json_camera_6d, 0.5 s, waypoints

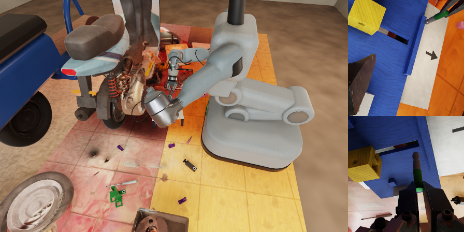R -24 -149 1341, -10 96 27, 99 12 -9, 8. L -57 -96 1257, 19 -1 98, 79 -59 -15, 84. Camera 1126, 0 -65 -76
{"right": {"position": [-0.024, -0.149, 1.341], "rotation": [0.121, -0.259, 0.958, 0.988, 0.124, -0.092], "gripper": 0.008}, "left": {"position": [-0.057, -0.096, 1.257], "rotation": [-0.580, -0.808, 0.103, 0.794, -0.589, -0.154], "gripper": 0.084}}

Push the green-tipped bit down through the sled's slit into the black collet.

{"right": {"position": [-0.031, -0.108, 1.348], "rotation": [0.126, -0.244, 0.962, 0.987, 0.124, -0.097], "gripper": 0.000}, "left": {"position": [-0.056, -0.097, 1.257], "rotation": [-0.579, -0.809, 0.103, 0.794, -0.588, -0.154], "gripper": 0.084}}
